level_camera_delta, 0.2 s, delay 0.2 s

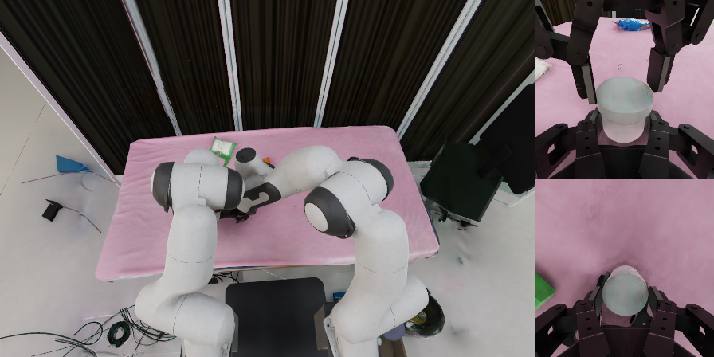R -75 1086 581, 1 100 1, 59 0 -81, 51. L -81 1133 580, 87 38 31, 33 -1 -94, 45. Camera 1153, 0 84 54, 100 1 0

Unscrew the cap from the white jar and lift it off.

R500500497499397500460 L499501500501500500460
